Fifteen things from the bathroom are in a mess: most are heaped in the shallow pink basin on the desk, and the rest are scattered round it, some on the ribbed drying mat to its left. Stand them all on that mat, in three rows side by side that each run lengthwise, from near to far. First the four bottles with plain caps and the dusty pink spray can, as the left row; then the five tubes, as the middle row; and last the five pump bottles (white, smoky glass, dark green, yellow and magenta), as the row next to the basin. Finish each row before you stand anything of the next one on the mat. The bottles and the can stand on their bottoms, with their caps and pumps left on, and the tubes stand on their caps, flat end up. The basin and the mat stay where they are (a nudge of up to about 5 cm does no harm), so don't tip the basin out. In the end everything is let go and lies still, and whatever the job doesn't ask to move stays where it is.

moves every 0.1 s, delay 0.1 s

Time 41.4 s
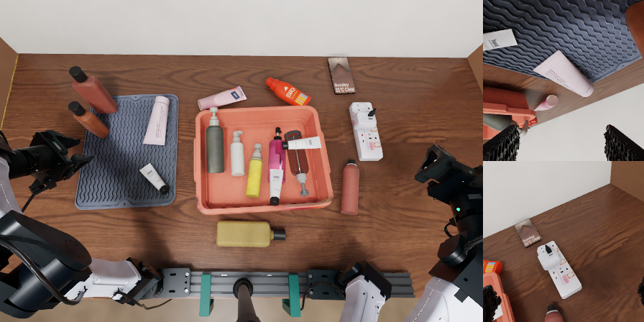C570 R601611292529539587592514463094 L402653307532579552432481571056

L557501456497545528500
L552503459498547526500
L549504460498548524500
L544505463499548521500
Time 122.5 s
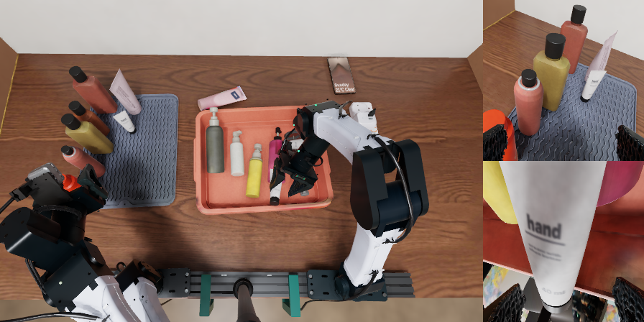C570 R528677291458574448590538481060 L407637288469536588590482540071

R490498494502503503500
R492497495502503503500
R494494497502503503500
R495492499502502503500
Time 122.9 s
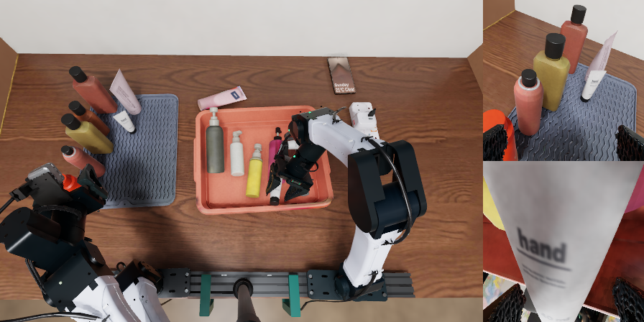C570 R526679289457574448590538480060 L407637288469536588590482540071

R496491500502502503500
R496491500503502503500
R496491500503502503500
R496491500503502503500
R497493500502501502500
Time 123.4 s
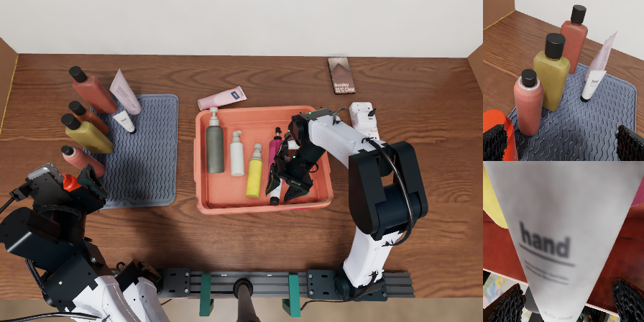C570 R525679288456574449590539480060 L407637288469536588590482540071

R498497500
hold
hold
hold
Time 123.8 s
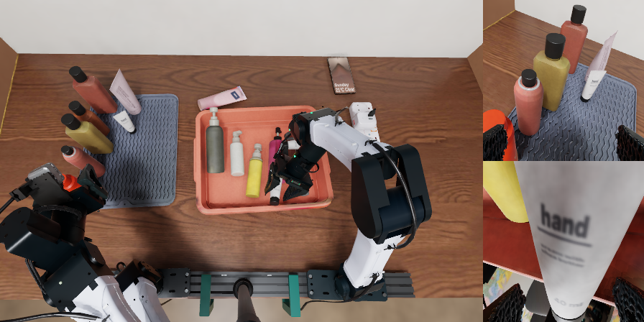C570 R524677289455574450589540479060 L407637288469536588590482540071

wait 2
R500500500500500500460
R500500500500500500460
R500500500500500500463
R501500500500500500473
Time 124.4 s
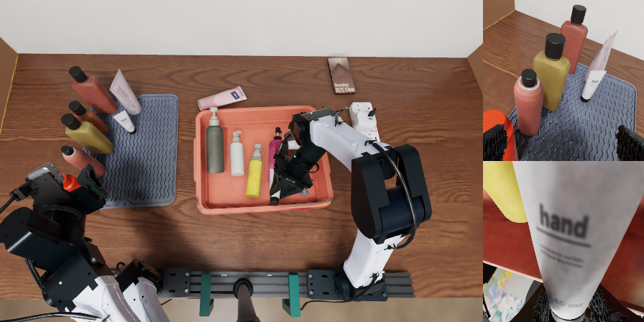C570 R524677288455574450589541479027 L407637288469536588590482540071

R500500500500500500474
R500500500500500500474
R501487500
R501475499
R500460501
